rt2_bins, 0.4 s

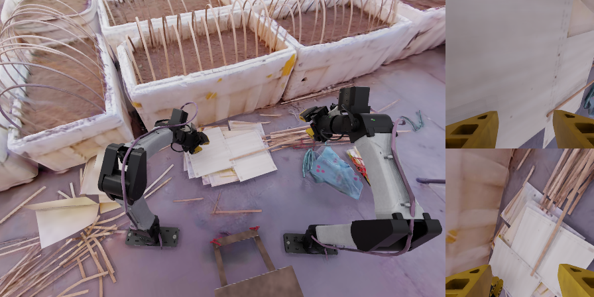R 363 -250 306, 61 29 -73, -51 -57 -65, 50. L 380 141 101, 25 -60 -76, 33 -69 65, 41. Camera -90 45 832, 53 1 -85, 4 -100 2

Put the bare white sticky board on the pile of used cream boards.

0 128 128 128 128 128 128 119 129 127 127 127 127 127 142
